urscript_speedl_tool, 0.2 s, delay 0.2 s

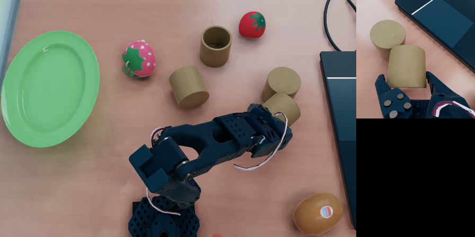R 169 599 291, 57 72 40, 68 -13 -72, 61. Camera 650, 0 89 45, 100 0 0

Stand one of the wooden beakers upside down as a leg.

speedl(in_tool([-0.004, -0.001, 0.003, 0.00, 0.00, 0.00]), a=5)
rq_move(169)
